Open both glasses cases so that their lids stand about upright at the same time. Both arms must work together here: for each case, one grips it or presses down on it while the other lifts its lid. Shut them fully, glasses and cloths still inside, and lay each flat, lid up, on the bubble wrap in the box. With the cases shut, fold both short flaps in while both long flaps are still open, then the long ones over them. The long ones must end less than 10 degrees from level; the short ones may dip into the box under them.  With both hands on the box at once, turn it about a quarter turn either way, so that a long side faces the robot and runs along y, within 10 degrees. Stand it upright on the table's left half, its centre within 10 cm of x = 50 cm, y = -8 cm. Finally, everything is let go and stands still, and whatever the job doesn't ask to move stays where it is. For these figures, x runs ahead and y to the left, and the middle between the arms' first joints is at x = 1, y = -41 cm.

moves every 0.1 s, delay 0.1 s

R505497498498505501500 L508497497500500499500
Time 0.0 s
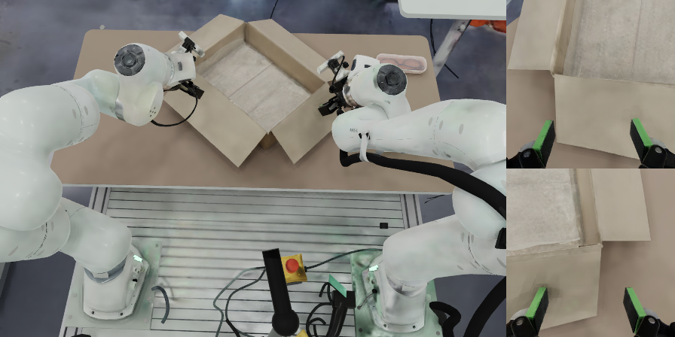C564 R562758429482587547581486557087e605644308 L454748437520585548582512444087e400643313

R510495495496510503500 L517493495501500498500
R521487489491521505500 L538485488502500496500
R529483484487531508500 L551479484502500494500
R537479480483538509500 L566474479502500492500
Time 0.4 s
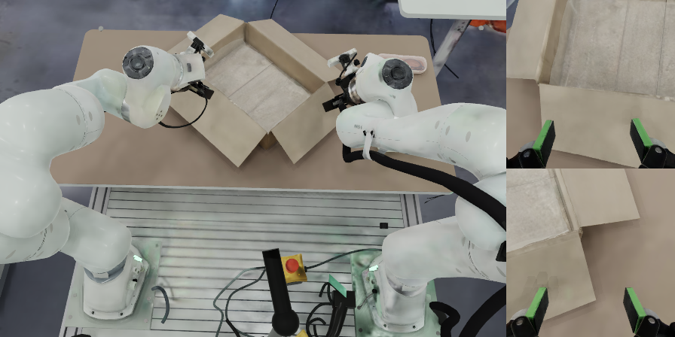C564 R568755426486590542593497536087e605644303 L465744433524583550582510444087e401644311

R540480479482543510500 L571472478502500492500
R542488479484545509500 L576475477503500492500
R541496479486546507500 L575480478503500493500
R540508478489547505500 L576491482504501494500
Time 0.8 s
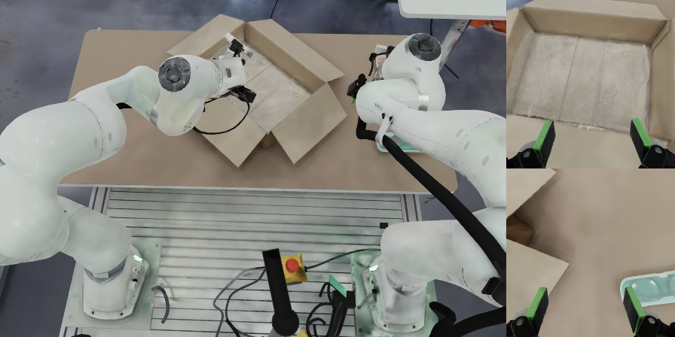C564 R585749417494597525594513469087e603646291 L496733423535578552582502443087e406644308

R540512479490547504500 L579497483504501495500
R540515479490547503500 L569503488504501497500
R523508488494526501500 L547503493503500498500
R523508489495527501500 L539503494503500498500
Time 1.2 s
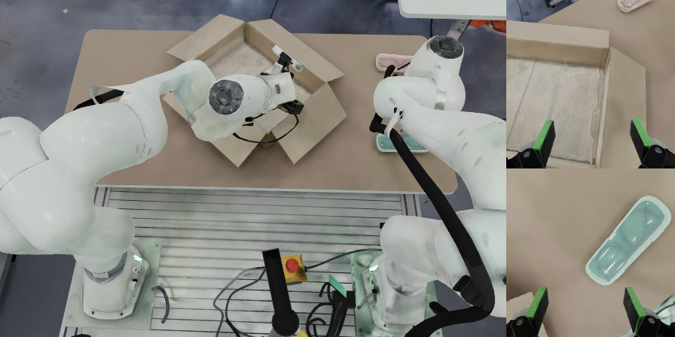C564 R601754408501599512553510416087e597647289 L525732415540573555581499442087e419645312

R513506493497522502500 L537504492503501498500
R523509490495520501500 L543503491503501498500
R509504495497515501500 L531502495
R518508491495520501500 L537504493503500499500
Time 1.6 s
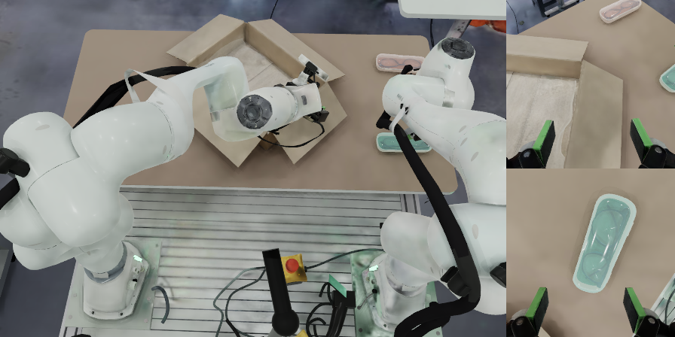C564 R608756405501600506525506403087e595647290 L539733411543570557580499440087e427647315

R511504495497515501500 L527504494
R511504495498508500500 L522504496502500499500
R507502497499510500500 L516501497
R506502497499507500500 L512500499
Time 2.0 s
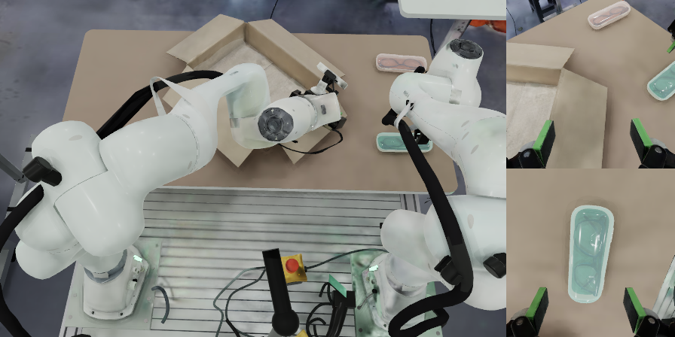C564 R613758402500600501503501400087e594647292 L551734408544567559580500440087e436651313

R503501499 L505500500
L500500500
hold
hold
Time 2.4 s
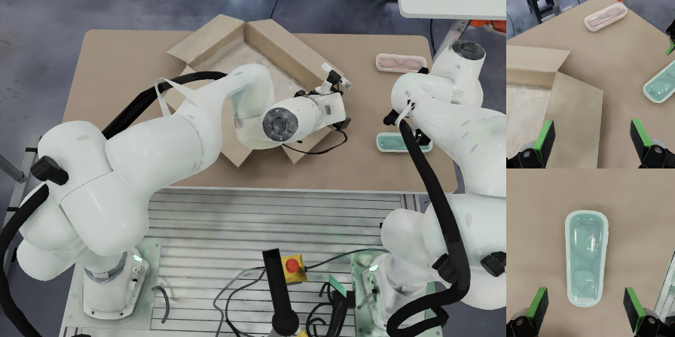C564 R615759401501600501499501400087e593647293 L554734408545567559580500440087e438652313

hold
R500504500500500501493
R500507500500500500493
R501516501500500500494
R501523501
R502527501
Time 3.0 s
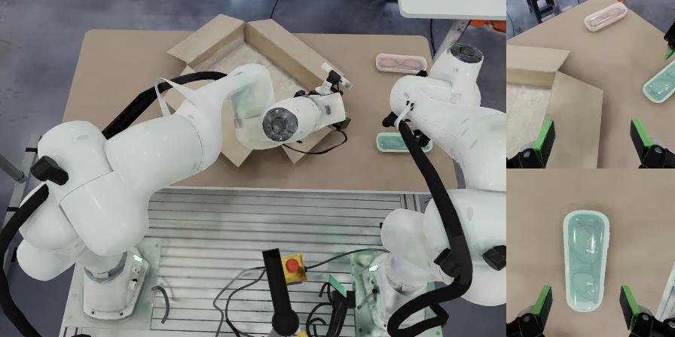C564 R614763401500600500499500400080e594646295 L553734408545567559580500440087e438652313

R502526502
R502518501
R501512501
R501504500500501500465
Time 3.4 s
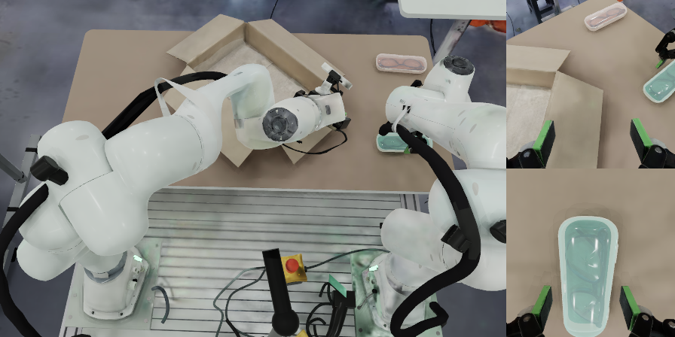C564 R615772402500600500499500400080e597645302 L553734408545567559580500440087e438652313

R501501500500501500465
R501500500500500499468
R501500500500500499479
R501500500500500500486
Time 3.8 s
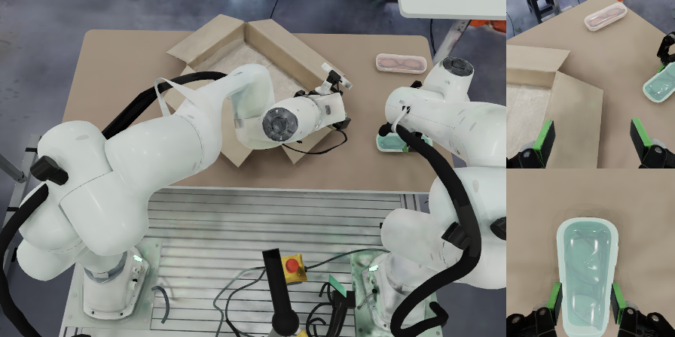C564 R615773402500600500498500400059e597645303 L553734408545567559580500440087e438652313

R501500500500500500486
R500500500500500500486
hold
hold
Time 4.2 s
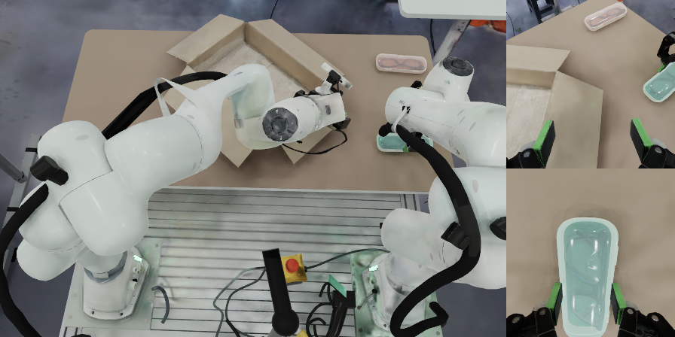C564 R615773402500600500498500400059e597645303 L553734408545567559580500440087e438652313

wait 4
R500499500 L504502499
L508503498
R500490500500499500490 L521508495
R500482501 L532512494501500499500
R501476505500491500490 L547519490
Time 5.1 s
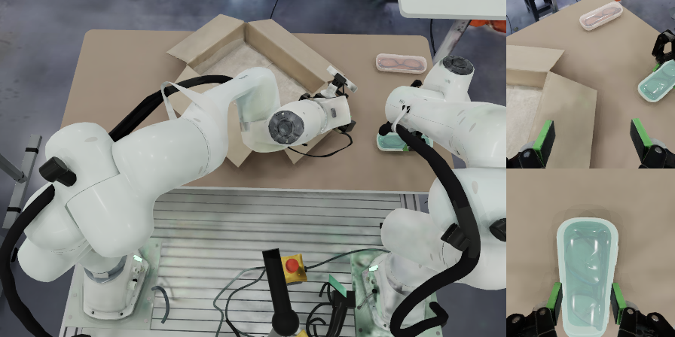C564 R615771402500600500498500400059e597645302 L559736406545567559580499439087e442654312

R501477510500484500490 L554522489502500499500
R502484519500476501490 L558523488
R502490524499469500490 L557523488501499499500
R503497528499467500490 L552522492
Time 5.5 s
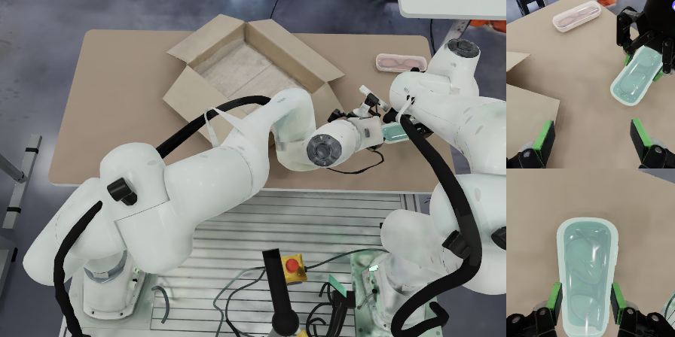C564 R615763408500600501528501404059e598645301 L580745400546566560579500439087e458667309

R503498528499465500490 L547522497501499499500
R502497524500469501490 L537523506
R502496521500474501490 L529522511
R502497514500482500490 L518517515
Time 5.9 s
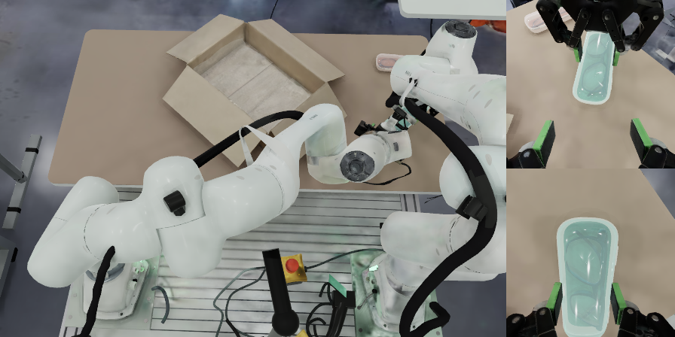C564 R616762418500600501570500429059e602644312 L598755398546565561580500440087e470680311

R502499509499489500490 L512513513
R501500503499495500490 L506509506
L503506503
L501502501
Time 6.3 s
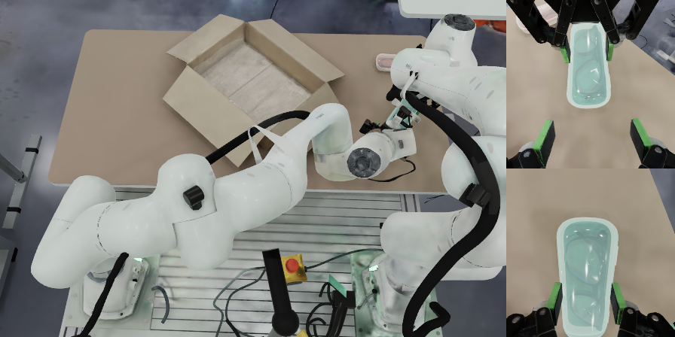C564 R616761422500600500580500439059e604644316 L602759402546564561580500440087e474686315

L500502502
L500502501
L500503501
L501502501
hold
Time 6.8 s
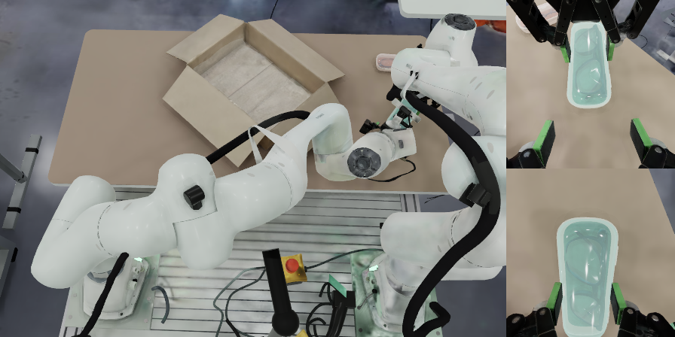C564 R616761422500600500580500439059e604644316 L602759402546565561580500440087e474687315

hold
hold
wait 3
L501502502500500500491
L502503504500500500491
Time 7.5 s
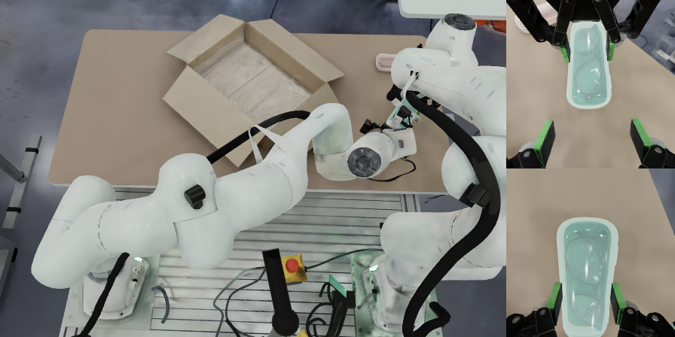C564 R616761422500600500580500439059e604644316 L602759403546565561580500440086e474687316

L505507509500500500493
L508510512
L510512515
L510511514
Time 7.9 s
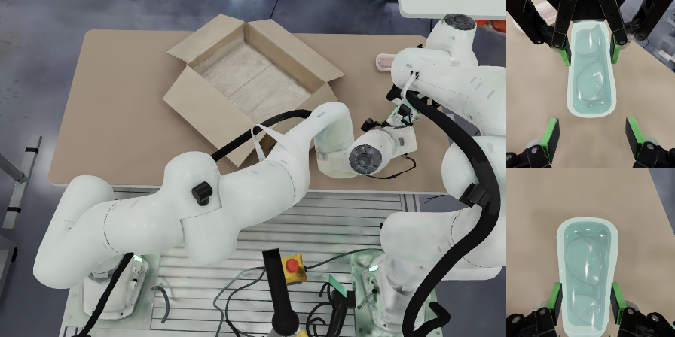C564 R616761422500600500580500439059e604644316 L604763407546565561580500440078e476691319

L507507510
L505504506
L503501501500500500467
L501500500500500500467
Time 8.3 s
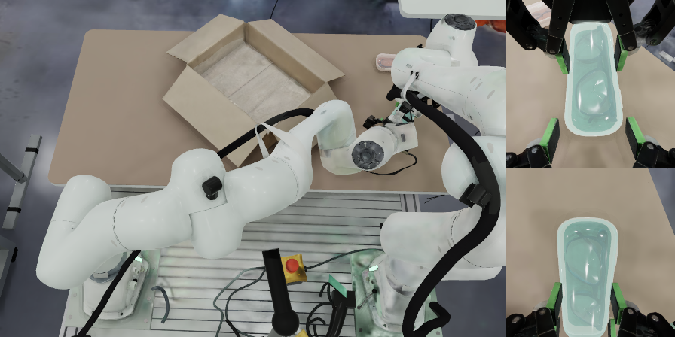C564 R616761422500600500580500439059e604644316 L607766411546565561580500440078e478696323

L500500499500500500470
L499500500500500500480
R500499499502500502490 L499500500500500500487
R500499499503500504490 L499500500500500500487
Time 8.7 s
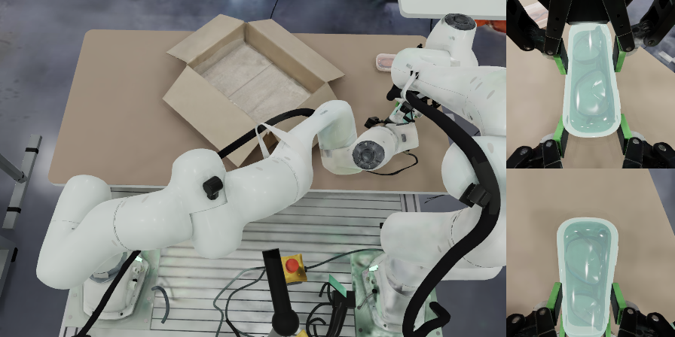C564 R616761422500600500580501439059e604644315 L607766410546565561580499440059e478696323

R500497499507500510490 L499500500500500500487
R500496500510500514490
R501494499514500518490
R502494499515500519490
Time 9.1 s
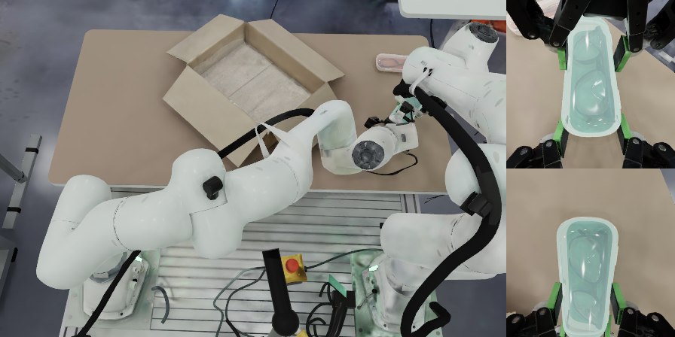C564 R616760422484598512578520441059e605644310 L607766410546564561580499440059e478696323

R502495498516500521490
R502495499516500521490
R503495498516500521490
R504495498515500521490
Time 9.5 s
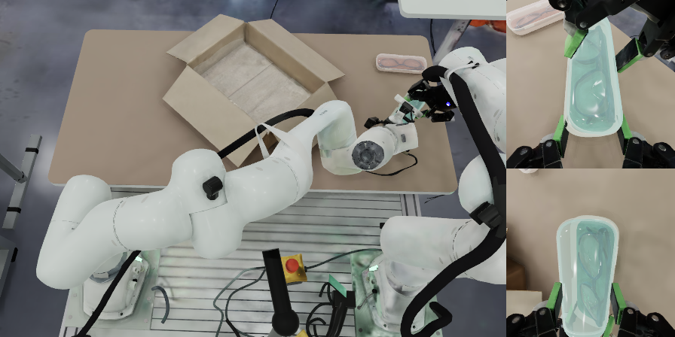C564 R617757421456584533566555449059e609644305 L607766410546565561580499440059e478696323

R505495498515500521490
R505497498515500520490
R505498498515500520490
R506498497515500521490
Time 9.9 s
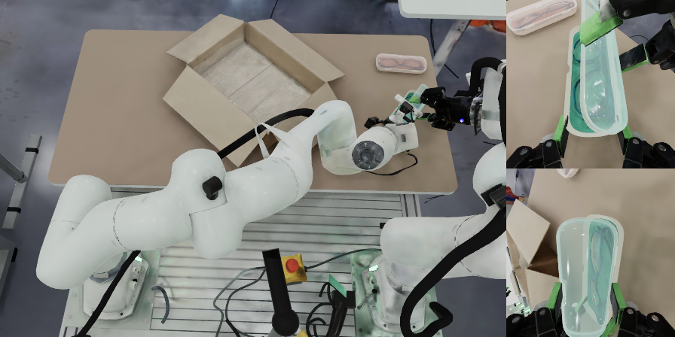C564 R618755420434557549545582465059e614645308 L607766410546565561580499440059e478696323

R506498497515500521490
R506499497515500521490
R506500497514500519490
R506500496513500518490
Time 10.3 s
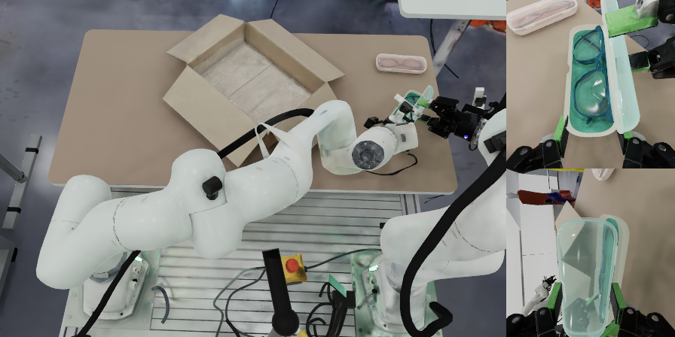C564 R620753419422522559518597486059e620647323 L607766410546565561580499440059e478696323

R505501497509500512490
R504501498506500508490
R503501499502500503490
R502500499
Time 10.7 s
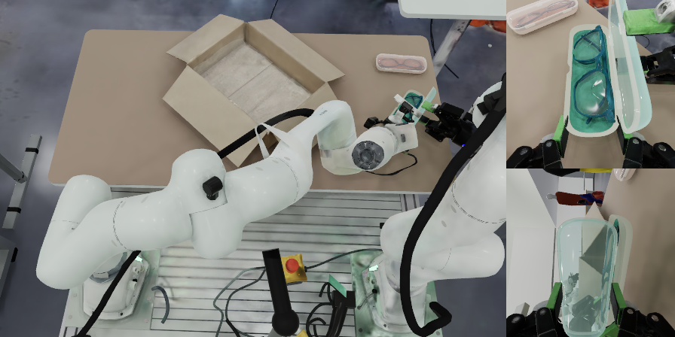C564 R621753418420502560502600499059e624652339 L607766410546565561580499440059e478696323

R501502499
R501502499
R501502499
R501502499
R501502499
hold
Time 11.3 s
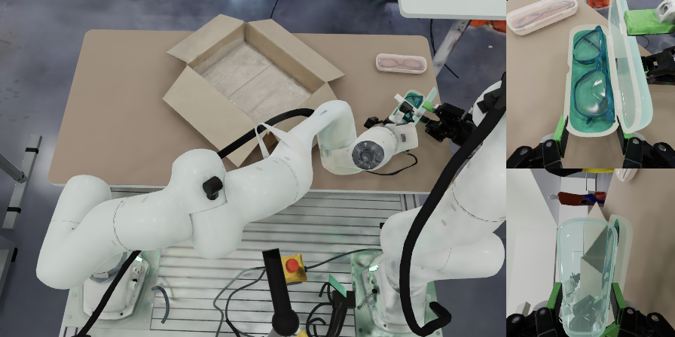C564 R622753418420501560501600499059e624652340 L607766410546565561580499440059e478696323

hold
hold
R501501500500500500514
R501501500500500500514
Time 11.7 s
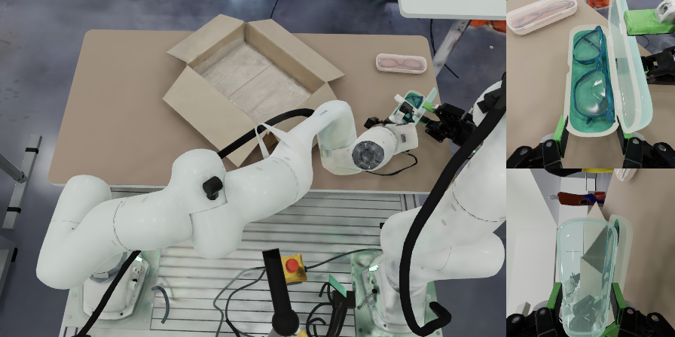C564 R622753417420501560501600499059e624652340 L607766410546565561580499440059e478696323

R501501500500500500514
R499498501501500500506 L501501498
R498498502 L502502495
R499499501 L501501498
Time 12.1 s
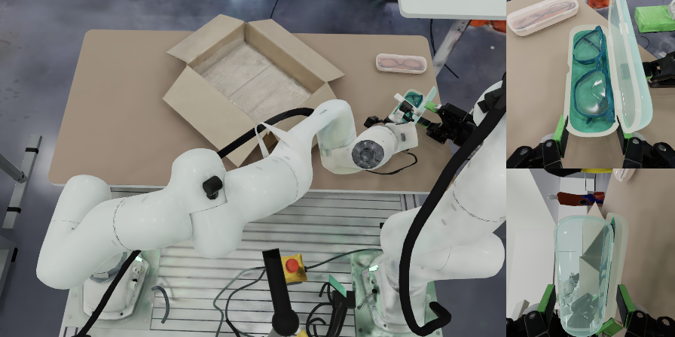C564 R622754417420502560502600499073e625652340 L607766411546564561580499440059e478696323

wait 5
R501499500
R502499499
R507497495
R512494491499500500500
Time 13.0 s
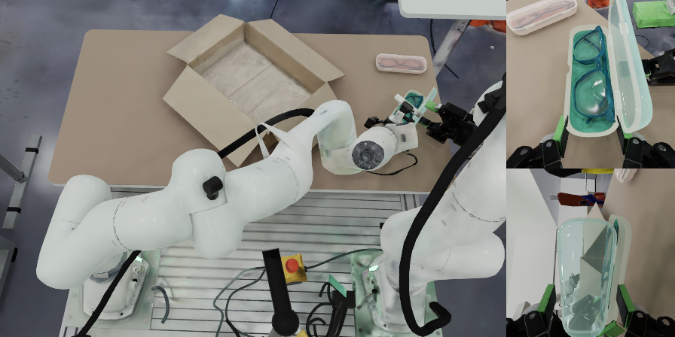C564 R622753417420502561501600499073e624652338 L607766410546565561580499440059e478696323

R518486491495500495514
R520480493493499490514 L500501500
R516470502488499483512 L500504500
R512469507484500479500 L500507500
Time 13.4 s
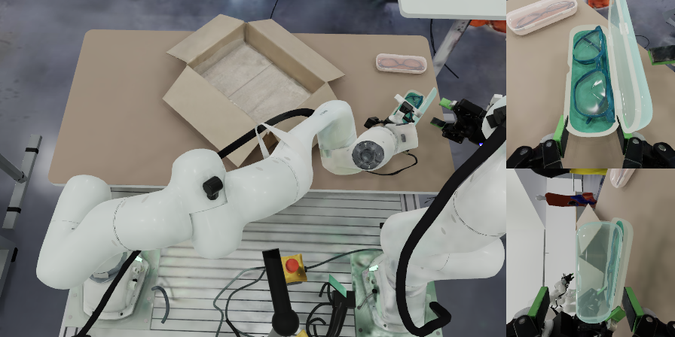C564 R630747415421515560512599491086e622648326 L607766410546565561580499440059e478696323

R507474518480503477500 L500512500
R504481522478505479500 L500514501
R499500532477510482500 L500514501
R497508540477514485500 L501512501
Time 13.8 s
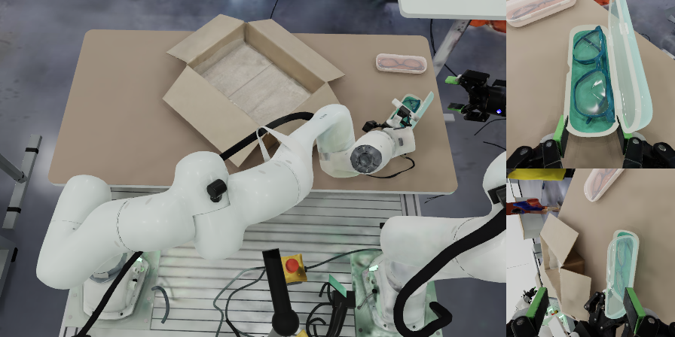C564 R633736422436554554538584461087e615645303 L607772410546565561580500440059e479699323

R493516544478518488500 L501508501500500500529
R493518547478520489500 L501506501500500500529
R493521548478520489500 L500502500500500500529
R493518545478519490500 L499500500500500500519
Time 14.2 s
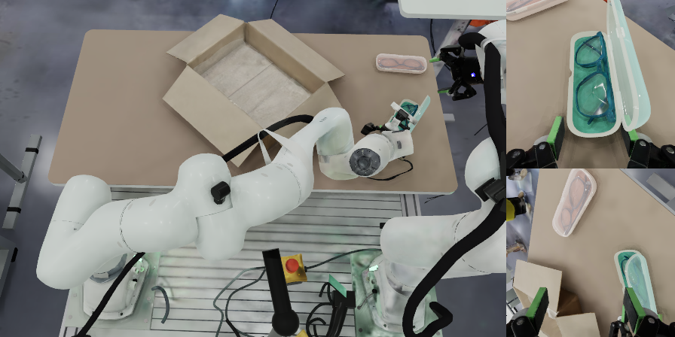C564 R630743441461580546534559427087e611644312 L607775410546565561580500440073e480701323

R498510528487512494500 L499499500500500500510
R499509526487511493500 L497494497
R500507516490509495500 L497494497
R493511531486512493500 L495492494
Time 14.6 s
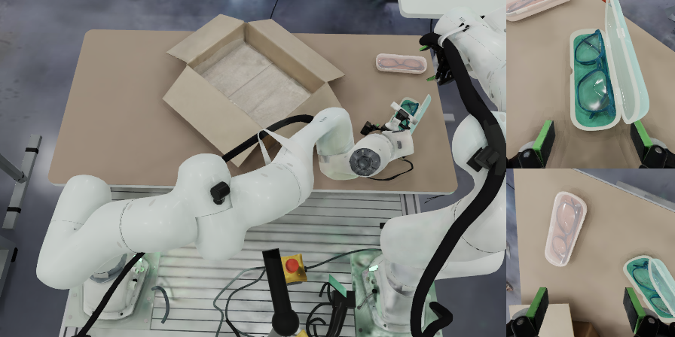C564 R629747452475590535522541411087e611646325 L607774410546565561580500440087e480701323

R498509521490510496500 L495496497
R498511529486512493500 L493487493
R495513536481517492500 L491478490
R494515540481515490500 L490469489
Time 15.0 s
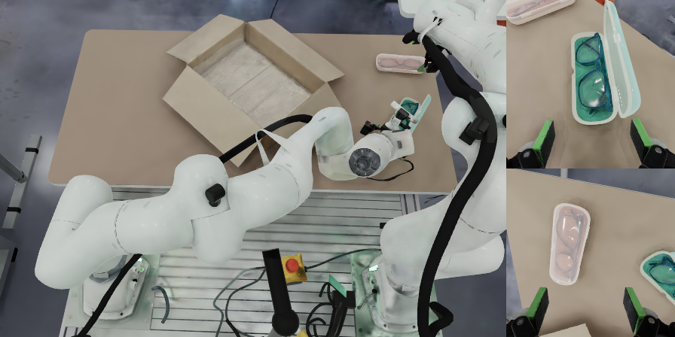C564 R626752465490598518505519402087e610651341 L606769408546565561580499440087e478696320

R495513536485512493500 L491469492
R503504515492508496500 L495468498
R502498506496503498500 L497468500
R501500501 L498471500
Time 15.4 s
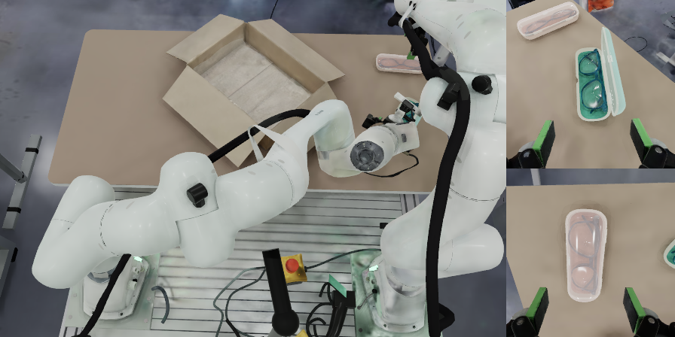C564 R624756477499600501491501400087e609662360 L603755405546564561580499440087e474687317

R502502500 L498476499
R503501500 L499487499
L499493499
hold
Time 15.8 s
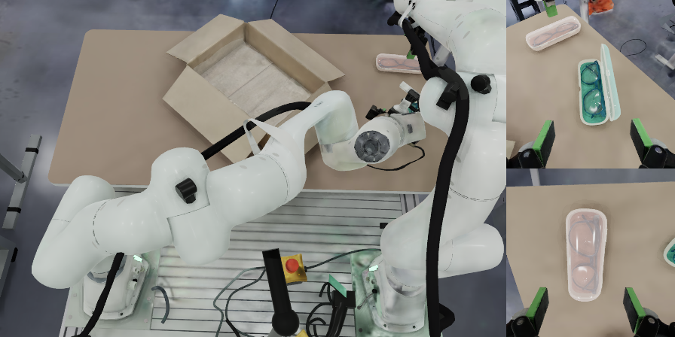C564 R624756477500600501490501400087e609662360 L603746405546565561580499440087e472683317

hold
hold
hold
hold
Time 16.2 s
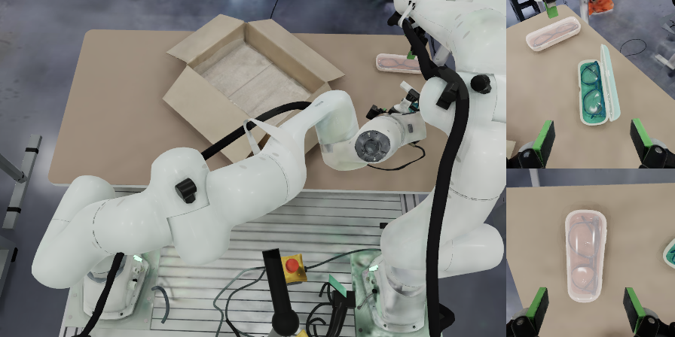C564 R624756476500600500491500400087e609662360 L603746405546565561580500440087e472683317

R500504501500500500493
R500508501500500500494
R500517501500500500495
R500522501
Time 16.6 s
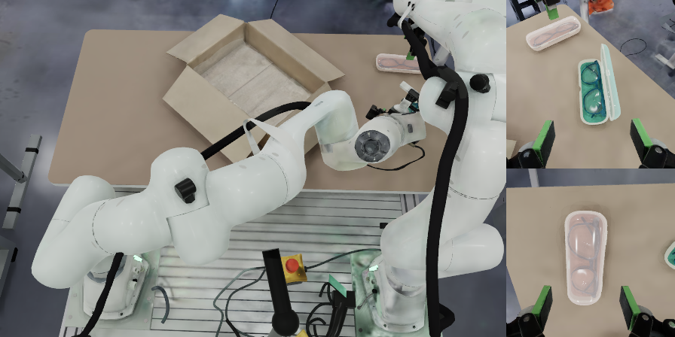C564 R624759477500600500491500400080e609663361 L603746405546565561580500440087e472683317

R500528501
R499529502
R499524501
R499517501
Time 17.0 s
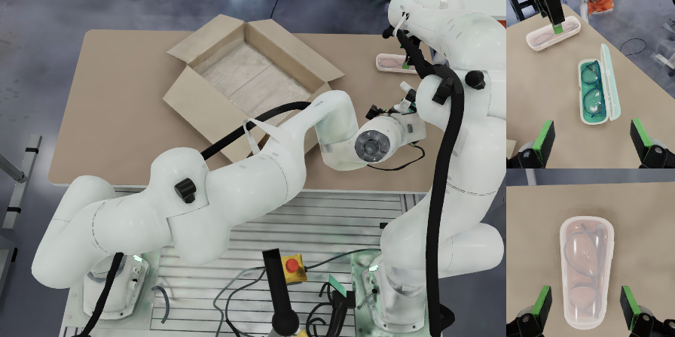C564 R625770477500600500491500400081e609665364 L603746405546565561580500440087e472683317

R499507500
R499503500
R498501500500501500465
R498500500500501500465
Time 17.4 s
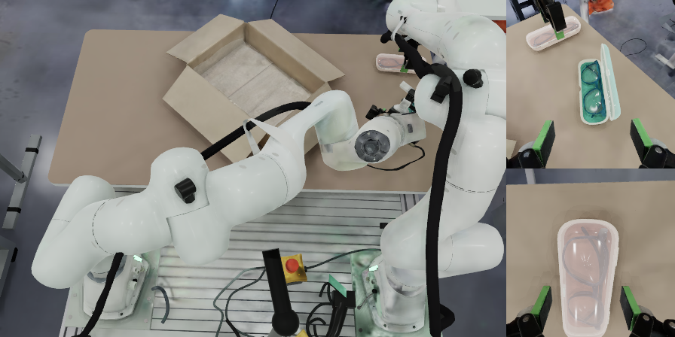C564 R625773477500600500491500400081e609666365 L603746405546565561580500440087e472683317

R499500500500501500467
R500500500500500500478
R500500500500500500486
R500500500500500500486
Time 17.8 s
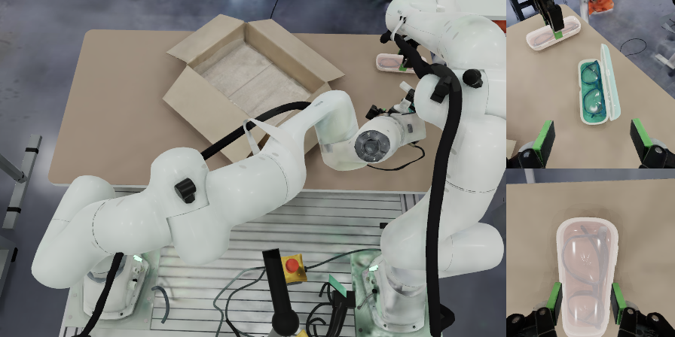C564 R624774477500600500490500400059e609666365 L603746405546565561580500440087e472683317

R500500500500500500486
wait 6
R500494500 L500500501
R500488500
R499474500 L497499506
R499465499 L494498511
R499458498 L490497520
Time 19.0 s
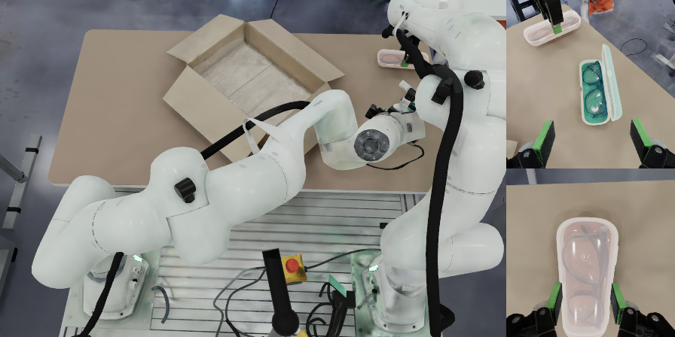C564 R624769477500600500490500400059e609665364 L603746406546565561580500440087e472683317

R499456498500499500490 L488496524
R492462495500491500490 L486496528
R486469492500484500490 L484495529
R476481487500476500490 L484496529
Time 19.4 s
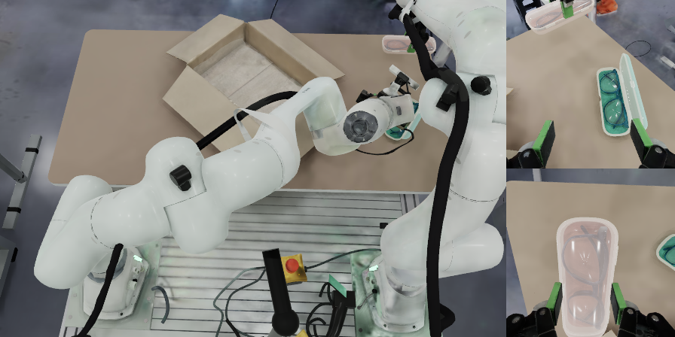C564 R622750476500600500500500400059e608661359 L596743418546565561580500440087e470680322

R471486485500469500490 L485496529
R467490482500466500490 L486496529
R466491482500465499490 L485495529
R469492482500468500490 L485495528
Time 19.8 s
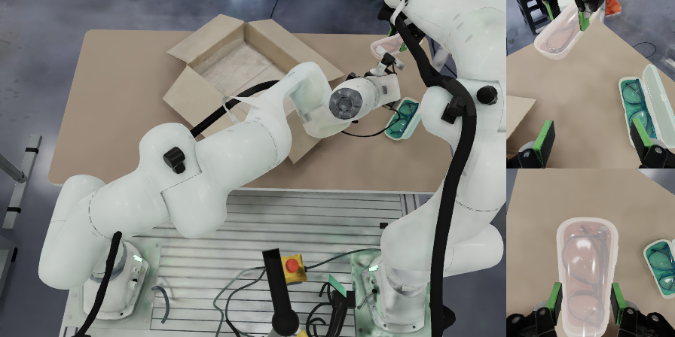C564 R610744471499600500540500408059e606657353 L590742429545565561580500440087e468678328

R471493484500470500490 L485495528
R481494489500478500490 L488496524
R486496492501485500490 L491497519
R494498496501492500490 L497498510
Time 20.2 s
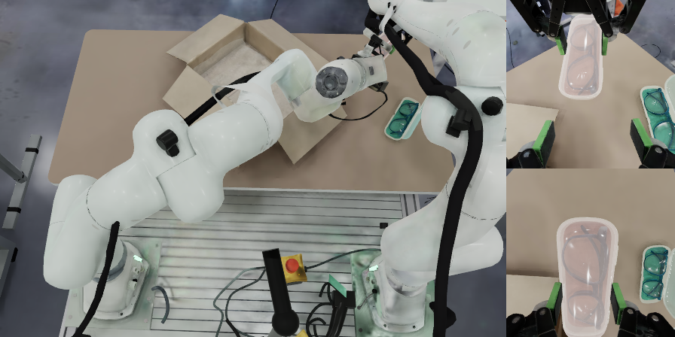C564 R597741464500600500577500436059e604653347 L583739442546565561580500440087e466677335

R498499498 L499499505
L501499502
hold
hold
